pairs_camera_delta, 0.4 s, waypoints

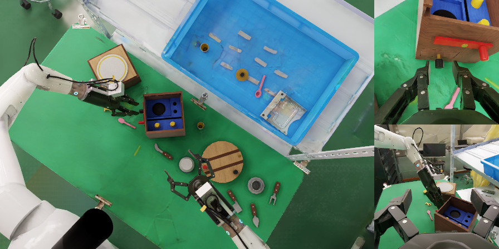R -35 110 1159, -65 -73 23, 76 -64 12, 93. L -210 -65 1496, 72 24 65, 7 91 -41, 37. Camera 1539, 0 -16 -99

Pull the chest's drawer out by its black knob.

L: position x=+16 y=+9 z=+28 rotation rx=-0.1 ry=-0.9 rz=-0.2 grip=-26
